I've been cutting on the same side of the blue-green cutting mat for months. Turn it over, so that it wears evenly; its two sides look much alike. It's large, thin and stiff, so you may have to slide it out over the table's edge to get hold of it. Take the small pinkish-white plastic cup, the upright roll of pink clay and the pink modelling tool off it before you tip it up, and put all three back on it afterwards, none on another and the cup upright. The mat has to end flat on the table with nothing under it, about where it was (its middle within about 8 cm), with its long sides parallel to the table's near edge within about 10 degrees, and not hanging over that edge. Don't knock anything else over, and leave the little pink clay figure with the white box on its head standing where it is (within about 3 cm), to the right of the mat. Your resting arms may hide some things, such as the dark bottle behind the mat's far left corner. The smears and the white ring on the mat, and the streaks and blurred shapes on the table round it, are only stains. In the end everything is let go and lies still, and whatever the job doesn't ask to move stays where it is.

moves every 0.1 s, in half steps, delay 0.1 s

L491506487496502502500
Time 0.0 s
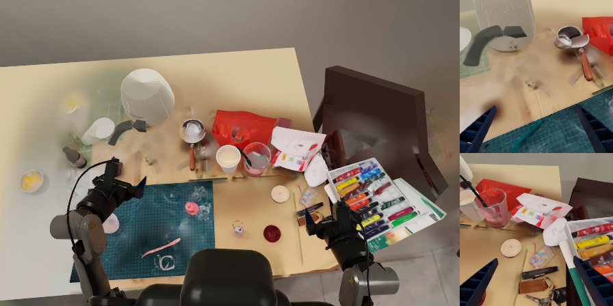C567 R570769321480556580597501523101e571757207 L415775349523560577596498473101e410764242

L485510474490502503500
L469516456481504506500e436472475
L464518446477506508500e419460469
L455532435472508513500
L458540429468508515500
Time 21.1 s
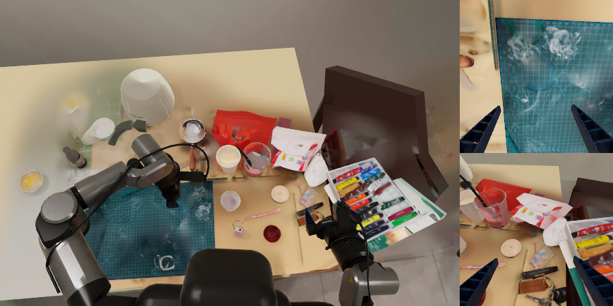C567 R570769321480556580597501523101e571757207 L448790337510599495511494401092e400707295

L381536517494504513506
L388550514494504513500
L425566508497502510500
L457574503
L486558496e513518506
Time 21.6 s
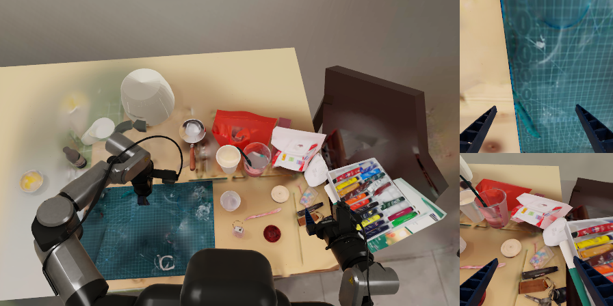C567 R570769321480556580597501523101e571757207 L424801341501600493507493401100e397709293

L490536497e511506507
L496518502
L498512500
L500510498
L498510498
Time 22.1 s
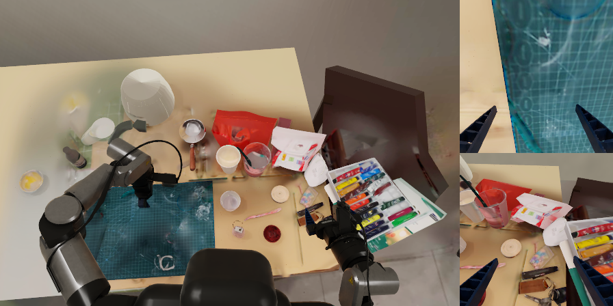C567 R570769321480556580597501523101e571757207 L423808341501600492507492401100e398711294

L498506498
L498504500
hold
hold
hold
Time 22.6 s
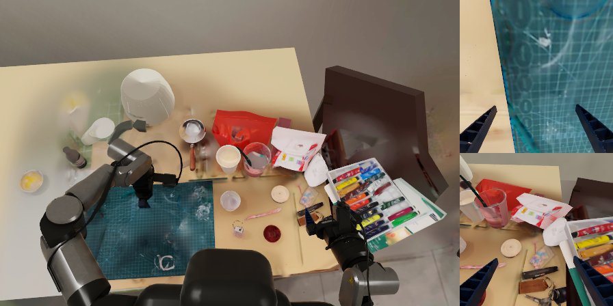C567 R570769321480556580597501523101e571757207 L423809341501600492507492401100e399712294

hold
L498504498
L498506498
L498506498
L498506498
L498506498
L498506498
L498504498
L498504496
L498506496
L498506496
L499504494
L499504490
L500504484
L500504480
L498504478
L497504473
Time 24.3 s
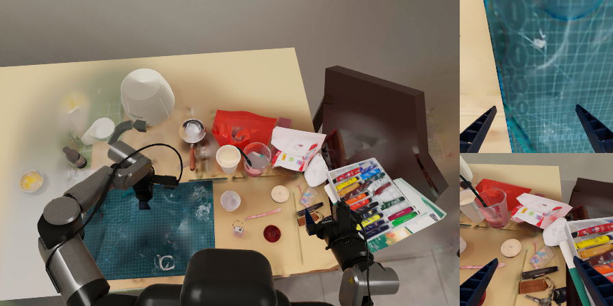C567 R570769321480556580597501523101e571757207 L423809339501600493507493400101e397711292

L498504466
L498504460
L499504454
L499504454
L497504453
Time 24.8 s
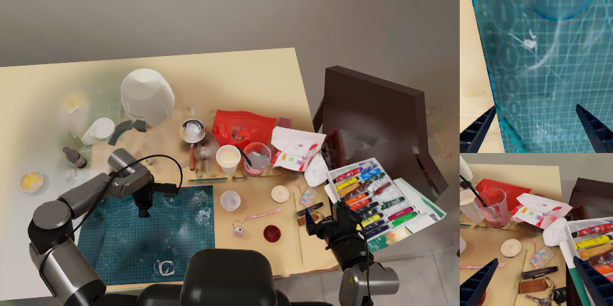C567 R570769321480556580597501523101e571757207 L424809332501600494507494400101e392710290

L497502453
L499502454
L499504454
L499504454
L499504452
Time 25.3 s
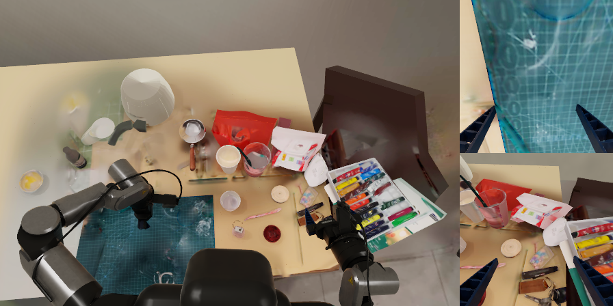C567 R570769321480556580597501523101e571757207 L424809322501600494507494400101e387707285

L499502454
L499502454
L498502460
L498504468
L498490480
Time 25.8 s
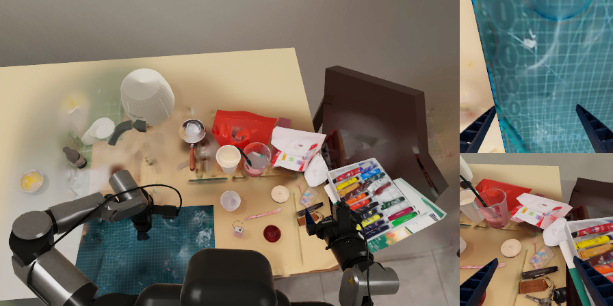C567 R570769321480556580597501523101e571757207 L425809314501600494507493400101e384706282

L498478486
L496482496
L498492504
hold
hold
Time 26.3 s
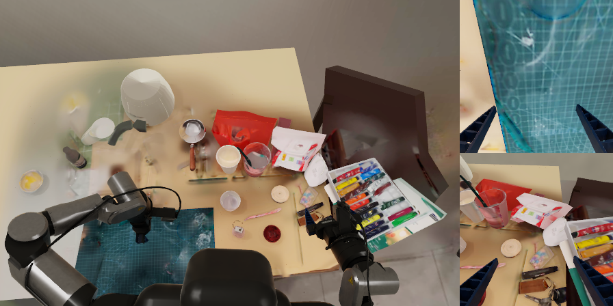C567 R570769321480556580597501523101e571757207 L424807311501600492507492401101e383704281

hold
L501488506504494502485
L505480509508486505485
L514478518523476492464
L519480524534468482471
L517486514526466467471
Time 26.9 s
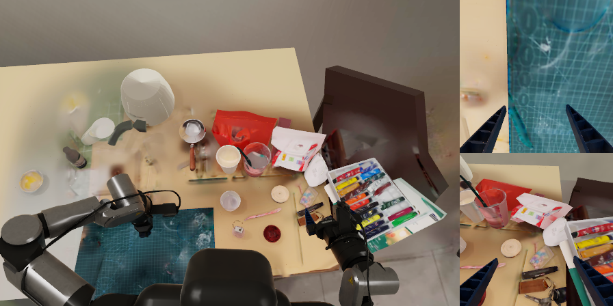C567 R570769321480556580597501523101e571757207 L426803315504600504521503402068e381702278

L519492506515468453485
L508496499503468452492
L505498491493472451500
L501498490491472457500
L497498490490472461500
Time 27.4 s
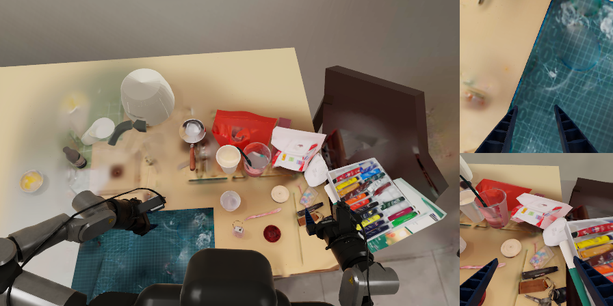C567 R570769321480556580597501523101e571757207 L431801316540590516547495412046e372697264

L500498484492474463500
L496500481492472465500
L497500475494472467500
L497498475495472469500
L495500471497472473500
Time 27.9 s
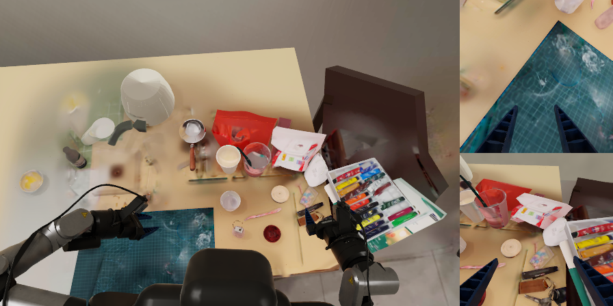C567 R570769321480556580597501523101e571757207 L433799312564573524560472425046e369700254

L495500471499472474500
L498500468499472474500e491526435
L500498464501472474500
L498496460503470476500
L499496458503468476500
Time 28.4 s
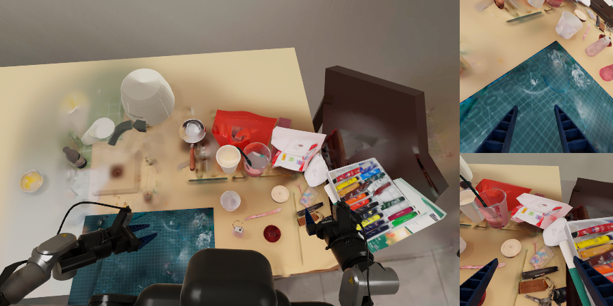C567 R570769321480556580597501523101e571757207 L432798304571555544569458441046e368707236

L498494449503464474500
L498494443505460472500
L496492431503454470500
L496488425502450468500
L496484409496448465500e583512352
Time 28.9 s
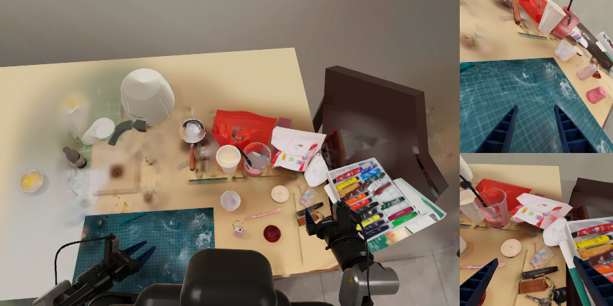C567 R570769321480556580597501523101e571757207 L432795292563537568574444462046e374713211

L497482399490446461500e594494364
L496486391483448458500
L497490385477452453500
L499502381471452451500
L501512381467452450500e568464445
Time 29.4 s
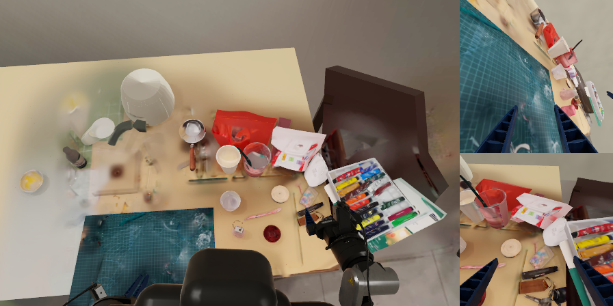C567 R570769321480556580597501523101e571757207 L431791266540528588556417501046e393711183

L502532392467450452500e574482452
L501548401469448454500
L503566422474448461500
L505578438477450469500
L506562466484464480500
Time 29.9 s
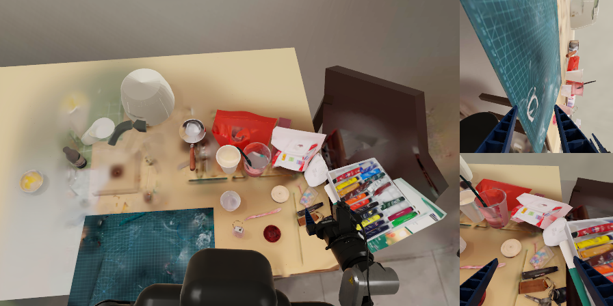C567 R570769321480556580597501523101e571757207 L430803242511541590510409540046e409710173

L504544484491478489500
L501522494496490496500e529514493
L504508498e521504494
hold
hold
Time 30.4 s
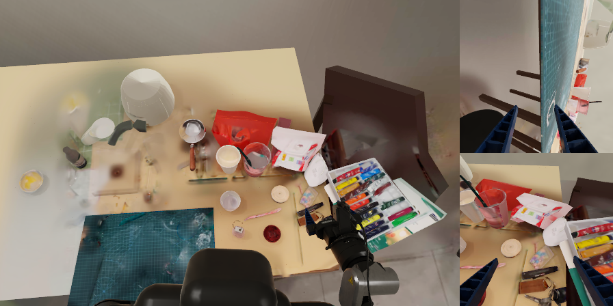C567 R570769321480556580597501523101e571757207 L431810238502546589497411546046e418715171

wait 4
L500500516504500500500
L500502532508500501500
L500504558516500502500
L500506572518500502500
L501504581518500502490
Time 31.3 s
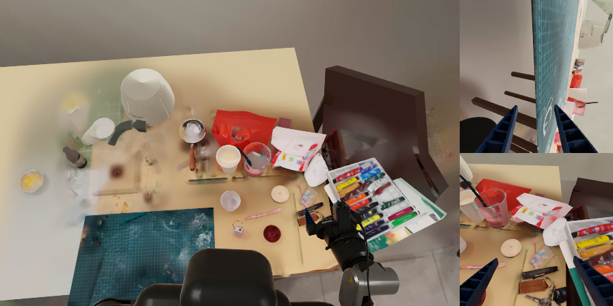C567 R570769321480556580597501523101e571757207 L431811246501540592498408540046e418719172

L502504577516500502490
L500488552510500501479
L499472530504500500484
L496446514500500500481e506454481
L497426510500500500488e507436477
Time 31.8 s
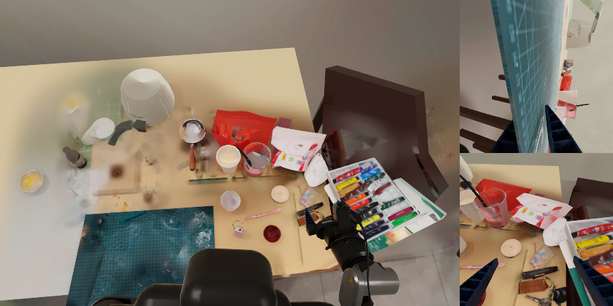C567 R570769321480556580597501523101e571757207 L431806260501532595498405532018e419722174

L495420506502500500488
L497422506502500500493
L498440504500500500491
L498456502498500500494
L500480498
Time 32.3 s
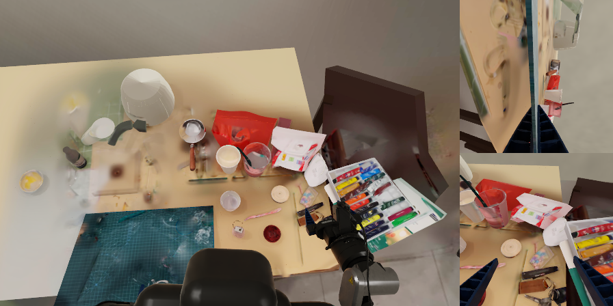C567 R570769321480556580597501523101e571757207 L431790262501531595498405531002e419710170

L500494496e508490497
hold
hold
hold
hold
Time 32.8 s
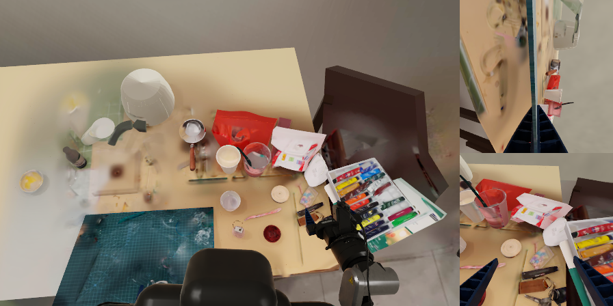C567 R570769321480556580597501523101e571757207 L431789261501532595498405532002e420707170

L495494506502500498499
L491488511503498494499
L483472524507494489499
L476462534510492483499
L469444547513490475499
L464430556515488470499
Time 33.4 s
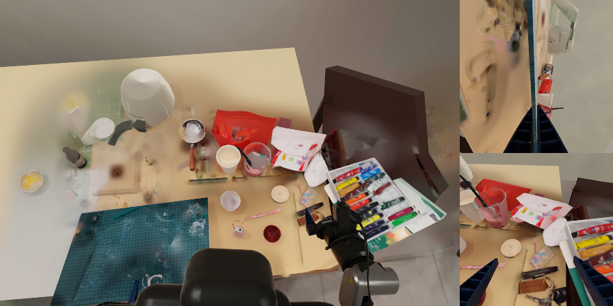C567 R570769321480556580597501523101e571757207 L426782267499527596483405527002e416705170

L459416558518488464499
L460414556521490460499
L466410549523494456499e469480511
L471406543523496454499e468478513
L477408530521500452499
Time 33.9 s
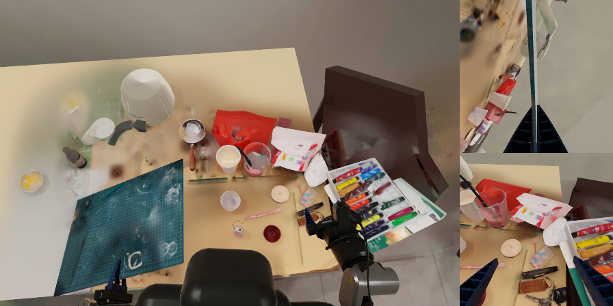C567 R570769321480556580597501523101e571757207 L417764279498514599449415511002e409702173

L486412519522504448499
L495422506520508446499
L502426498518510446499
L506434497516514445499
L506440497516514443499
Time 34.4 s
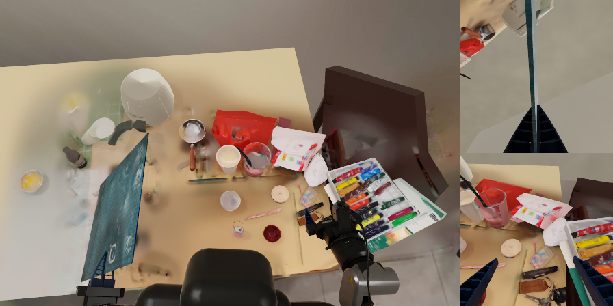C567 R570769321480556580597501523101e571757207 L414744281505497600414449503002e397694180

L506450501514512443499e473496521
L506458505513512441499e480506516
L503468510511510439499
L503480512509508439499
L503500510503504438499
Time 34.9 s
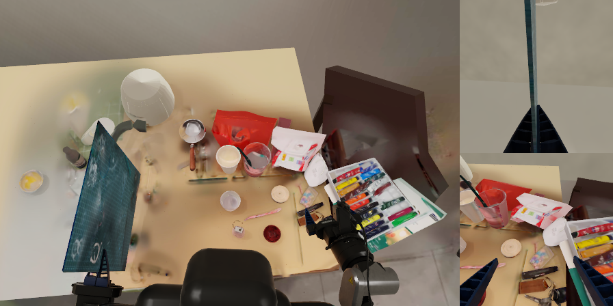C567 R570769321480556580597501523101e571757207 L415735282509483598401506510002e390694185

L503514506499500437499e507536493
L504532500493496439499e518536484
L504544496488492442499
L504556496486492442499
L504562496486492442499
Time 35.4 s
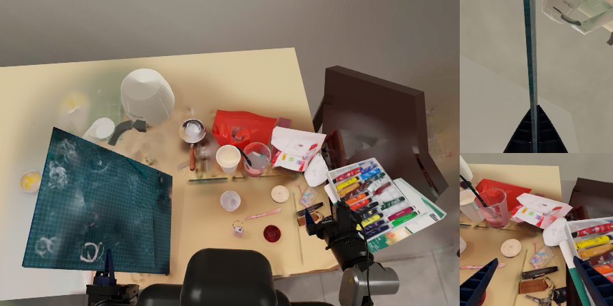C567 R570769321480556580597501523101e571757207 L415744282497488599416554504002e391702184

L504570500484490446499
L504574502484490446499
L502576504486490446499
L501578506486490448499
L501578510487488450499e516538498
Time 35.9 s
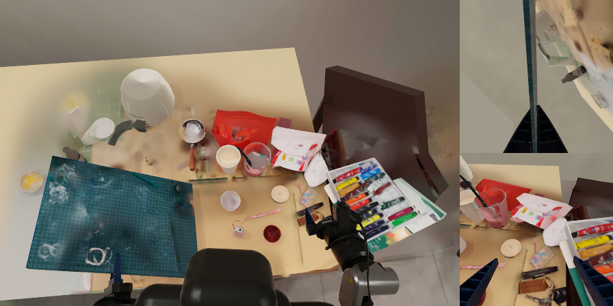C567 R570769321480556580597501523101e571757207 L415764282487509599454587486002e393710183

L499576512489488451499e516538498
L496566514491488459499
L496556514492490467499
L498542514495492473499
L499532512496494479499
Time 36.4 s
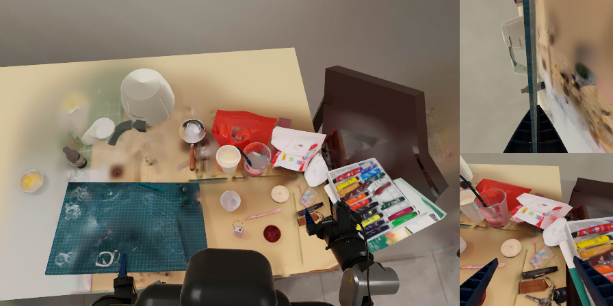C567 R570769321480556580597501523101e571757207 L415783283484525595492596473002e396718183

L499520510498496486499
L497514508499496490499
L497504508
L499498506
L499494506
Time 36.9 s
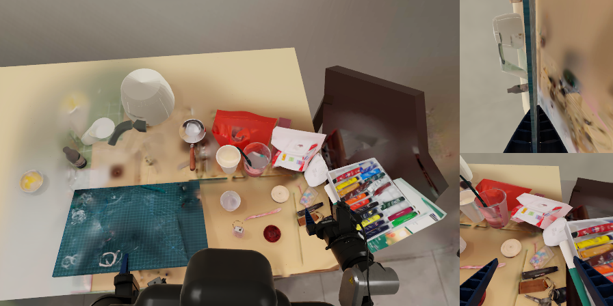C567 R570769321480556580597501523101e571757207 L415788284483530594503595470002e396721184

L500494504
L500494504
L500494504
L500494504
L500494504
L500496504
L500496504
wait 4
L496510502
L494520501500498502499
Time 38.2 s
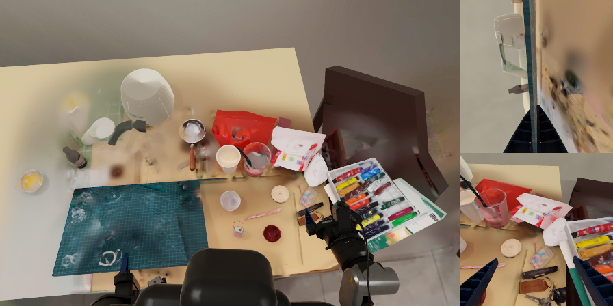C567 R570769321480556580597501523101e571757207 L415788285483529594503596471002e396721184

L497520494496498502514
L502512486492500501514
L508530469484502502523
L511546455478504502514
L512562447474504501507
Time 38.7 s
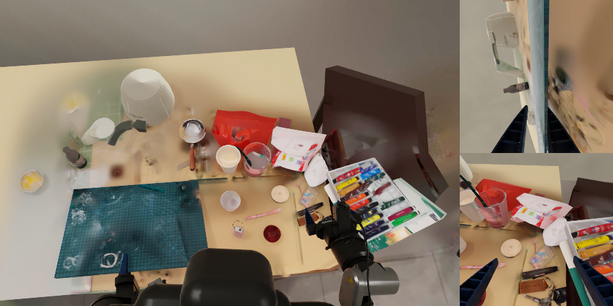C567 R570769321480556580597501523101e571757207 L414793282482535592501594465024e397722184

L512570445472506503500
L512552449478504502500
L511530455486502498500
L511516455494500499500
L509510455e511486487
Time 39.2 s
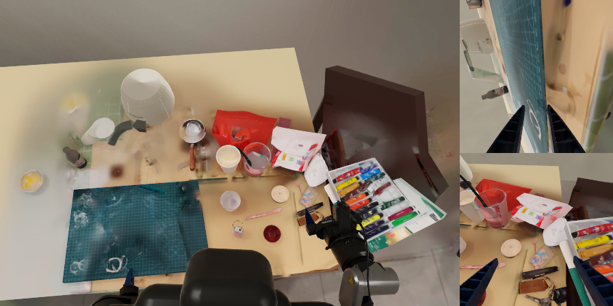C567 R570769321480556580597501523101e571757207 L417803271484548586498587451028e398719182

L508508469
L504508484
L503506492
L503506492
L503506492
L503506492
L503506494
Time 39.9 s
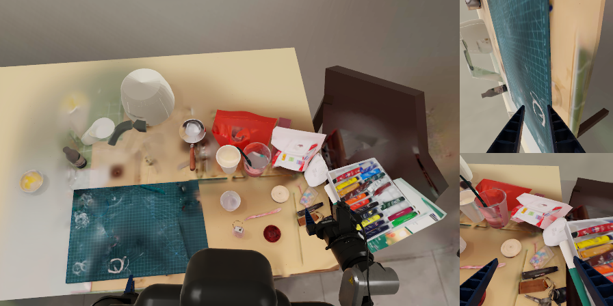C567 R570769321480556580597501523101e571757207 L417803267484548586498587451028e399718181

L502504496
L502504498
L502502498
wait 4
L502494500499510506500
L502486502501520512500
L501468510503540528500
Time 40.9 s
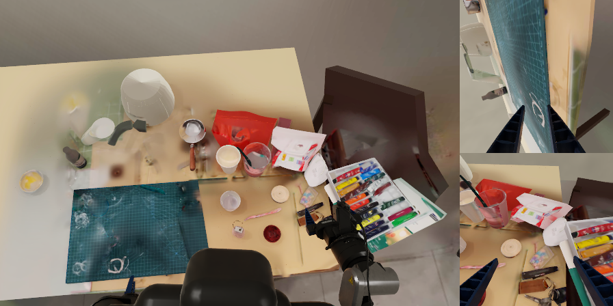C567 R570769321480556580597501523101e571757207 L418803267487549586493586450028e397716182

L500456518506556541500
L495450524509564545500
L493450529513566546500
L490450535517566546500
L487452541521566547500
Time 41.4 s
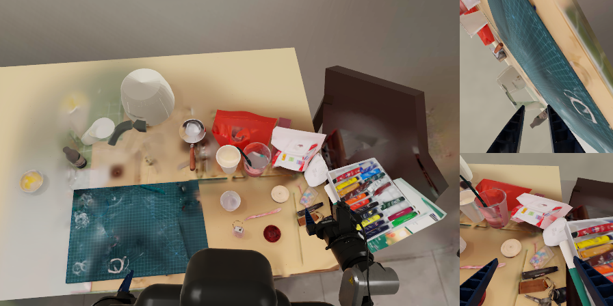C567 R570769321480556580597501523101e571757207 L418790273520541589438575479028e381704196

L487458545523566545500
L486462551525564543500e458460584
L486468557531564546500e469472577
L485474559533564546500
L491482563537564546500
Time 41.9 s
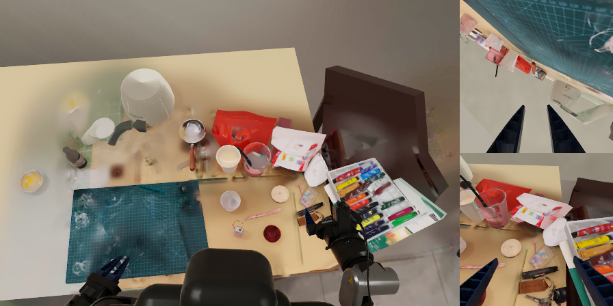C567 R570769321480556580597501523101e571757207 L415782284551537578417547532028e370695214

L497490564539564547500
L503496561541560547500
L507500559543558547500
L514506556543558545500
L520508557545556545500
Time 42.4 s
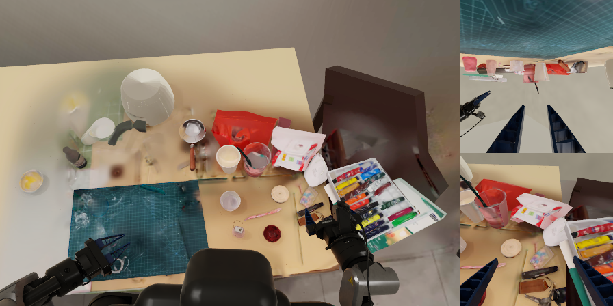C567 R570769321480556580597501523101e571757207 L416782297573539556441494581028e367697229

L528510555547554544500
L532510554548554542500
L536508552548556538512
L540508553548556538512
L547506551548556536520
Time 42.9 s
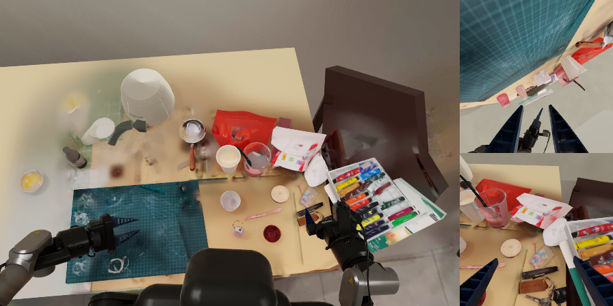C567 R570769321480556580597501523101e571757207 L425786310579552533504442581039e367705240

L551504552551556534513
L555504550551558532518e514540554
L557504549549560532512
L563502547547562531518
L568500544549562532512
